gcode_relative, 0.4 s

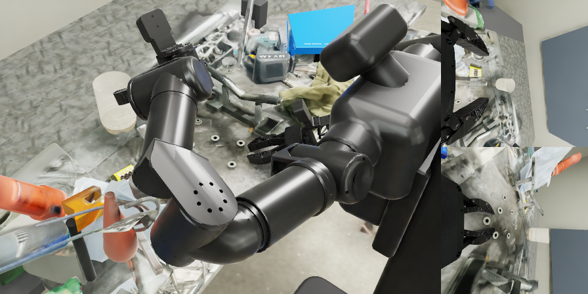R 342 -60 17, 75 53 -40, 58 -82 0, 37. L 474 217 360, 80 -14 -59, -17 -99 0, 105. Camera -197 774 1005, 44 -56 -70, -78 -62 0

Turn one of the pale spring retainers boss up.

T1 G91 G1 X1.0 Y0.7 Z0.4 A0.0 B-0.2 C0.0 S11.8
